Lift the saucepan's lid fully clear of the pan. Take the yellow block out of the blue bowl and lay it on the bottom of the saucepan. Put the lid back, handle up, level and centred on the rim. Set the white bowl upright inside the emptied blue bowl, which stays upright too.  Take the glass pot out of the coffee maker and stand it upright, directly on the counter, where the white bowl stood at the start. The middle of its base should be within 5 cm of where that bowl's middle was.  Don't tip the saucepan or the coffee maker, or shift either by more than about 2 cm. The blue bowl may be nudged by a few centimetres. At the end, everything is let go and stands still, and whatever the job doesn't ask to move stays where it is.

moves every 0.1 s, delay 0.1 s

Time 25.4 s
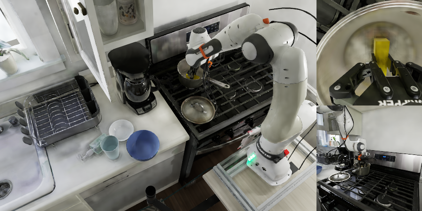C553 R554781514502600500447501415026e603645432

R497503502
hold
hold
hold
hold
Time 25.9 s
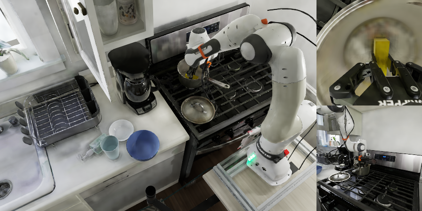C553 R553782515501600500447500415026e602647434

hold
hold
hold
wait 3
R501500498500500500518
R501500498500500500518
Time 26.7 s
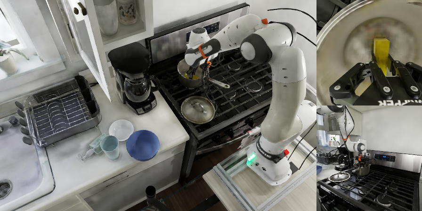C553 R553782515500600500447500415026e602647434

R501500498500500500518
R501500498500501500511
hold
hold
hold
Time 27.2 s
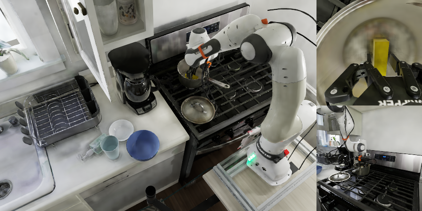C553 R553782515500600500447500415044e602646433

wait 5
R500484500
R501469500
R501445499
R502427497
R503416485
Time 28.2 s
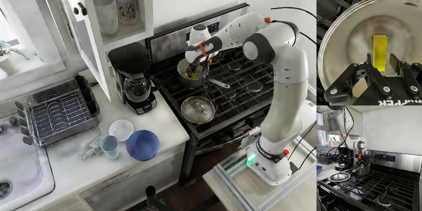C553 R552774516499600501447501416044e604643430

R504413475
R505436450498500499524
R506460427498500499524
R508486409498500498522
R510500401498500498513
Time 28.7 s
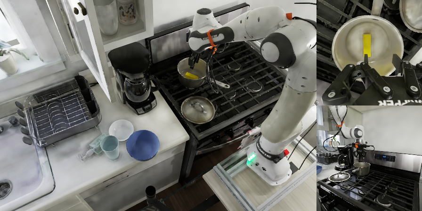C553 R552749505499600501446500416060e612631415

R510509402
R511513406
R511517412
R510519418
R508517434
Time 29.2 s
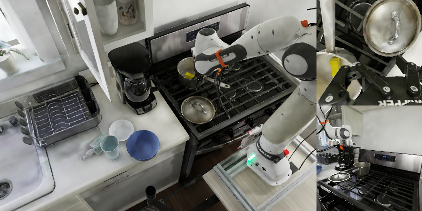C553 R554754473501600498447499415069e619625398

R506514449
R503506470
R500501486
R498497496
R496496499
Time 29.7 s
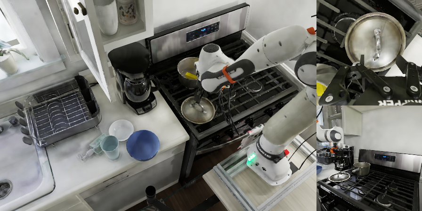C553 R558760454501600499447500415069e624623389

R495496500
R495497500
R495497499
R496498499
R497499500
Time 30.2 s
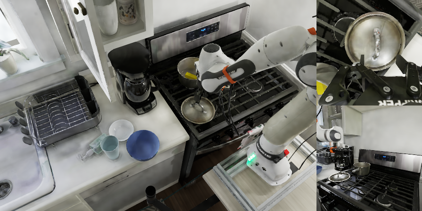C553 R557759454500600500446500416069e624623388

hold
hold
hold
hold
hold
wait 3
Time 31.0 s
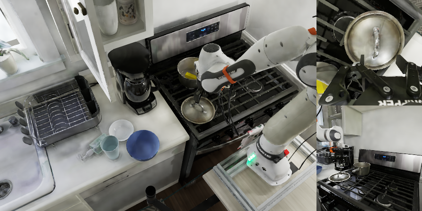C553 R556759454500600500446500416069e624623388

hold
R501512500500498500500
R501523499500497500500
R502534499500496500500
R504543499500494500500
R505539499500494499500
R505533500500495499500
R504525502501495499500
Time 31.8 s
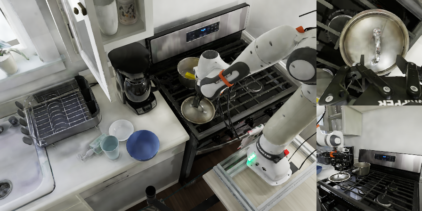C553 R556769453499600499448499415069e619624394

R503520503501496499500
R503513503501496499460
R503508503501497500460
R503505503502497500460
R503503503502497500460
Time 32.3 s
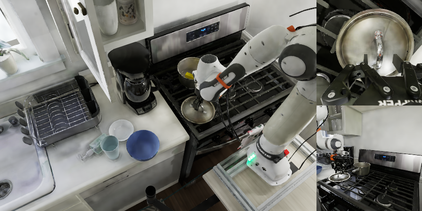C553 R556775453500600498449499414052e616626399

R503503503502497499460
R504503502501497499463
R503503502501498500472
R503502501501499500481
R502502500500499500487
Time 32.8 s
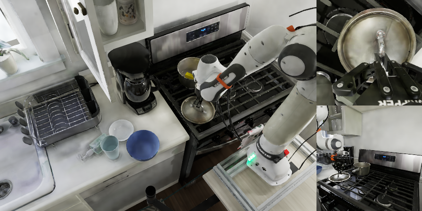C553 R557775454500600500450500413014e616626399

R502502499500499500487
R502502499500499500487
R502502499
R502502499
R503502499
R503502499
R503488499
R503475499
R503451499
R502427498
R500407501
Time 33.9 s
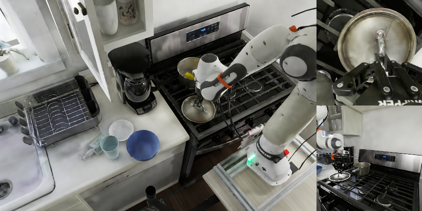C553 R557771454501600500452500412013e618625397

R498396502
R496407519
R496421537
R494448557498501502490
R493470572497501501490
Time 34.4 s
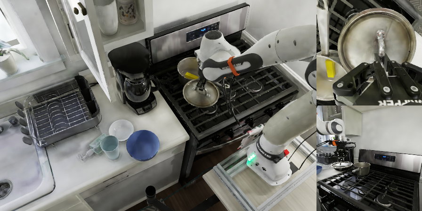C553 R557743462500600503452503412013e629623384

R491486581496501500490
R488495586496500499490
R486497589496500498490
R485495589496499498490
R485498583497499499490
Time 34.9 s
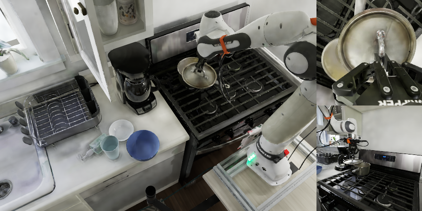C553 R557740491499600502451502413013e621625399

R485501577497499499490
R486508554
R487514535
R488507517
R489497507
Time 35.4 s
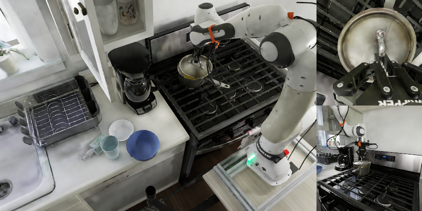C553 R555747513501600501451501413013e611633418

R490487504
R491482503
R492482502
R492483501
R494485499
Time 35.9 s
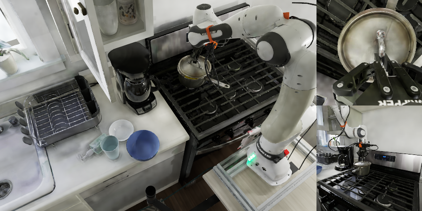C553 R554748515501600501451501413013e610634420

R495489497
R496494495
R498497495
R499499495
R500500497
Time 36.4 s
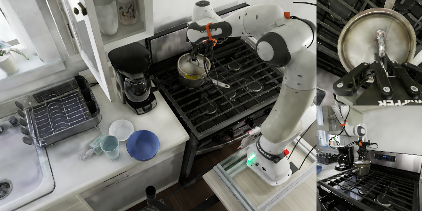C553 R553745515501600500452500412013e610634420

R500501498
R501501498
R501501498
R501501499
R501501499
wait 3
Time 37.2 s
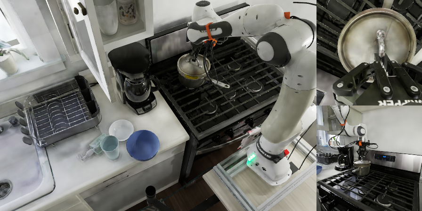C553 R553745515500600499451499413013e610634420

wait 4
R499509501
R498518501
R498521502
R497522503
R496521505
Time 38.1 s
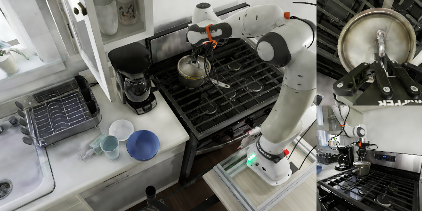C553 R553748513500600499451499413013e610634420

R495520506
R495516506
R495511506
R496508505
R496506505
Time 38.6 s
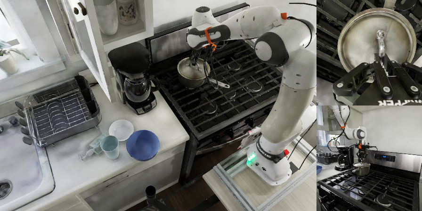C553 R553752514500600499451499413013e609635421

R496506505
R496506505
R496505504
R497504504
R497503503
R498502502
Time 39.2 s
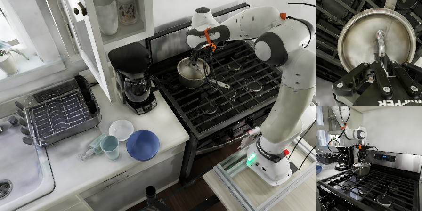C553 R553753514500600500451500413013e608636422

R498502502
R499502501
R499502500
R500502500
R500502499
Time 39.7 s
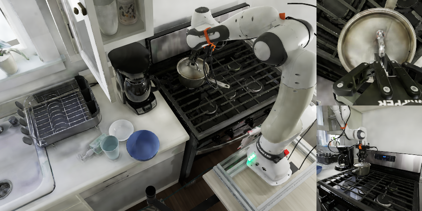C553 R552753515500600500451500413013e608636422

R501502499
R501502498
R501502498
R501502498
R501502498
R501502498500500499522
R501502498500500499522
R501502498500500499522
R501500499500501500513
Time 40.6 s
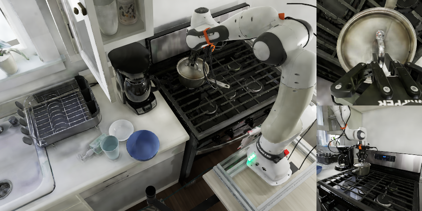C553 R552754515500600500452500412026e608636423

R501495501501501500505
R501493502
R501493502
R502494501
R503495500
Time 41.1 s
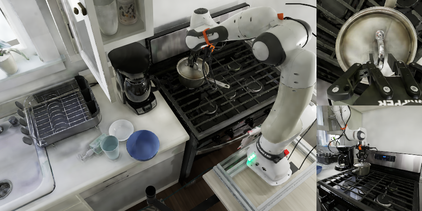C553 R552754515500600499451500413036e607637423

R503497499
R503499499
R503500498
R503486497
R502471496
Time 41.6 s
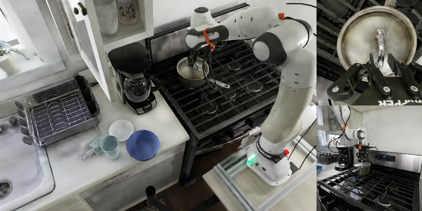C553 R551753515500600500451500413036e608636422

R488461480497505503500
R474455466495511505500
R456472448494513508500
R444491435493514508500
R441509427492514509500
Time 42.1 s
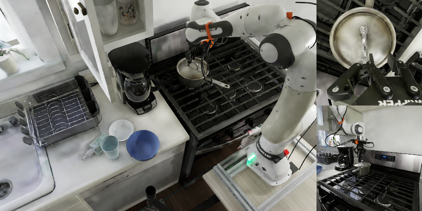C553 R545741507495600497443495418036e610632416

R441519425492515509500
R442521428493516509500
R444520431494516509500
R444518432494516510500
R444517432495516510500
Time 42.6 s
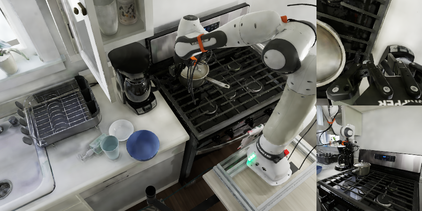C553 R522747479485598489430482431036e608631410

R443518433495517510500
R443520434494517509500
R442525437494517509500
R441530440493517509500
R439538445493517509500
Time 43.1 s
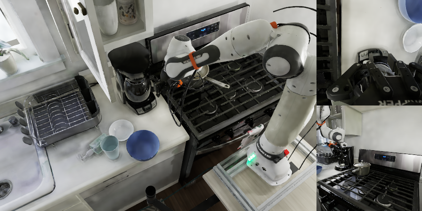C553 R501753453472595487420470448036e603631406

R437544448493517509500
R438548454493517509500
R438549458493516509500
R446542469494513507500
R453535478495511506500
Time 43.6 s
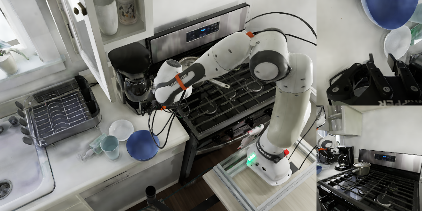C553 R481767432461591486416458466036e591637407

R466523491496508505500
R476514498497506504500
R484507503498504503500
R488503503499503502500
R490503502499502502500
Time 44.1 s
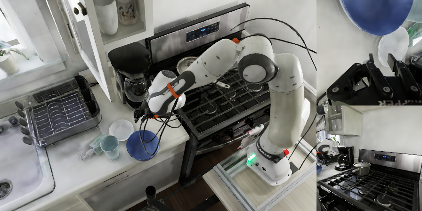C553 R473773427457589486415455472036e584643410

R491503502
R492504501
R494504500
R497503500
R499501500
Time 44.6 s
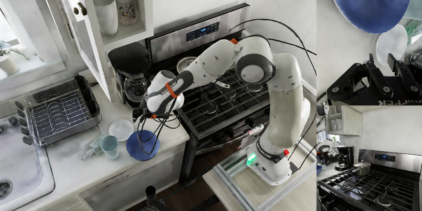C553 R471774428455588486415453475036e583644411

hold
hold
hold
hold
hold
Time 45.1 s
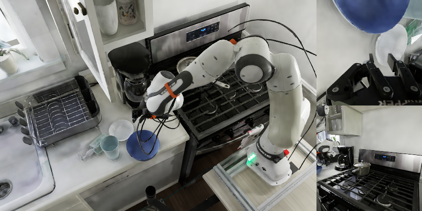C553 R471774428455588486416453474036e582645411

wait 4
R496509499
R491518497
R485529495
R480537495
R479536496
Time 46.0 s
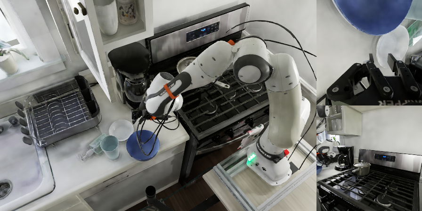C553 R470777427455588486415453475036e580647412

R480532497
R482525498
R484521499
R488514500501500500464
R491510501502500500464
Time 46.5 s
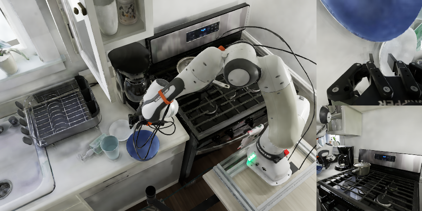C553 R465786425455588485415453475035e574654414

R493507502502500500467
R495506502502500499477
R495506501502499499486
R496506501502499499495
R498507500501499499495
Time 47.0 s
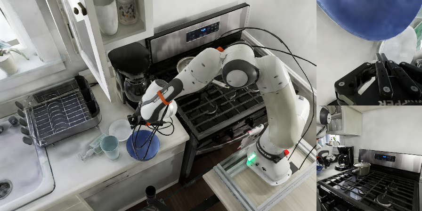C553 R464787426454588486416452475006e573655414

R500508500500500499495
R501508500
R502508500
R502507500
R503507500
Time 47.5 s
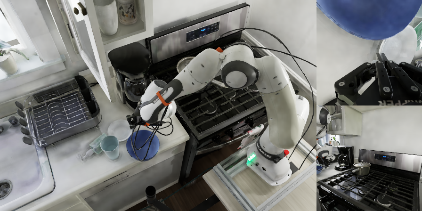C553 R463787426454588486416452474006e573655413

R504493502
R505480505
R511456507
R516432507
R530415496
R544407483
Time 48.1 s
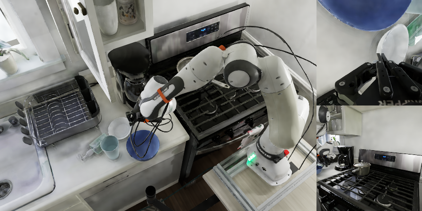C553 R462779428454588487416452474004e576651412

R563428459
R577452441
R582477429
R581492429
R566501444
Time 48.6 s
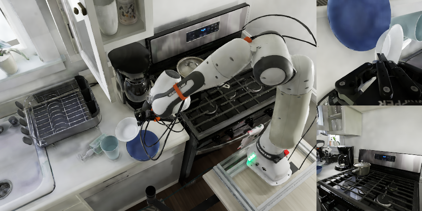C553 R477761412455588484416452476003e591635401

R551505460503500500498
R533501481504500500498
R521497494503500501498
R513492502
R510490503
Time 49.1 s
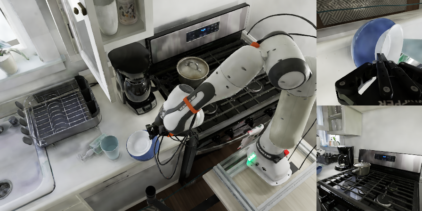C553 R490765398457589485415454475003e597631394

R509489503
R509489503
R508490502
R507493502
R505496501
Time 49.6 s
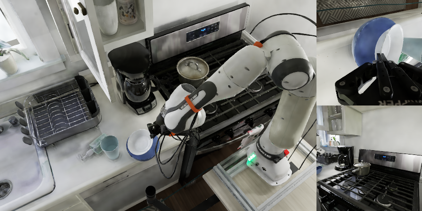C553 R492763399455588486415453475003e599630393

R502499500
hold
R498502500
R498502500
R498502500
R498502499
R498502499
R498502499
R498502499
R498502499
R498502499
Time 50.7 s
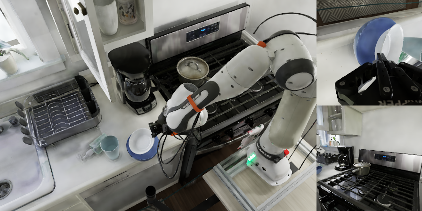C553 R493762399455588487415453475003e600629392

R497501499
R497500499
R497499500
R498499500
hold
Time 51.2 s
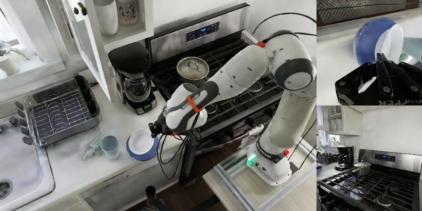C553 R493763399455588486415453475003e600630393

hold
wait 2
R500512500
R500523500
R500535501
R498543503
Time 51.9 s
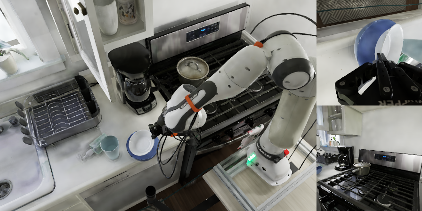C553 R493764398455588485416453474003e599630393

R497541504
R496537504
R495529504
R495523504
R496515503
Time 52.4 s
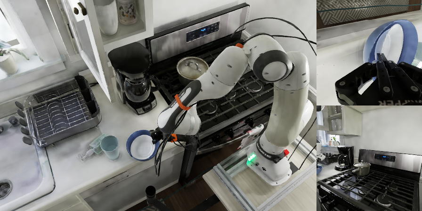C553 R493778398455588485416453474003e589638406

R498510502
R501508501
R503507501
R504506501
R505506501
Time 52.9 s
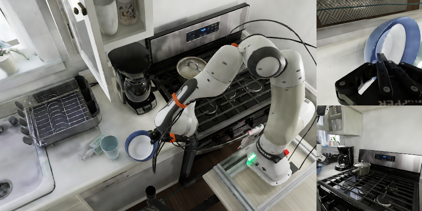C553 R491780399454588485416452475003e587642411

R505506501
R505506501
R504505502
R504504502
R503503501
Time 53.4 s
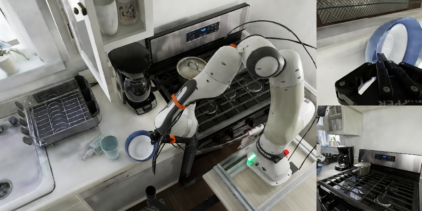C553 R492781399455588486416453475003e586642411

R502502501
R502502501
R502501501
R502501501
R502501501
R502501501
R502501501
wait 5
R501501501500500499514
R501501500500500499513
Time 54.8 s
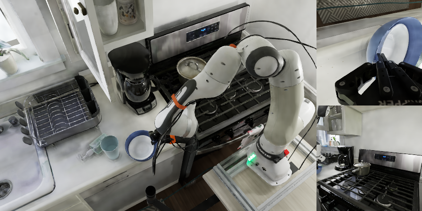C553 R492781399455588486416453475004e586643412

R501500500500500500513e500498497
R499497496500499500510e501498497
R494493495
R493491496
R495492496
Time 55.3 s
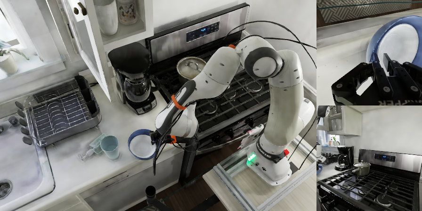C553 R494783400456589487415454474017e585643412

R497493497
R499494498
R500495499
R501497500
R507486502
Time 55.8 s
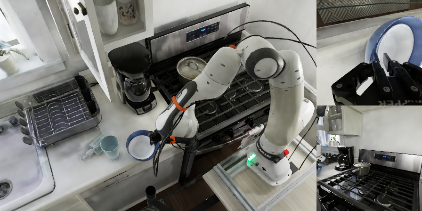C553 R492782399455588486415453474017e586642410

R513475504
R518462512502498501500
R521453519504496502500
R520450539510489504540
R520452555514482505540
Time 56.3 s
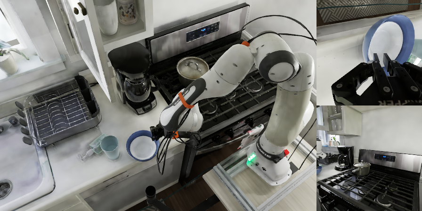C553 R495772402455588486417452471018e594634402

R519455570518476506540
R518459577519473507533
R515463580520472508524
R513466580521471508515
R510471581521469508506
